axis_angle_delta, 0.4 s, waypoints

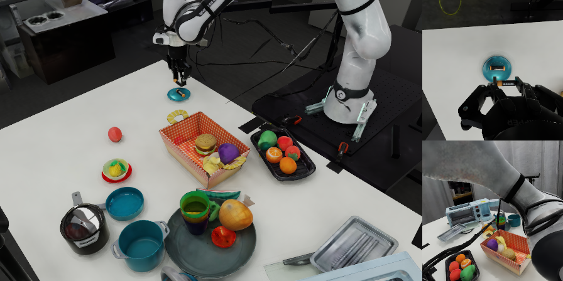R 379 -529 85, 1 2 -100, 3 100 2, 49. Camera 1099 473 878, -49 -55 -67, -75 66 1

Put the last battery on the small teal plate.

position: 0.7 -1.7 -4.3; rotation: -0.94 0.20 0.26 2.0; gripper: 0.9
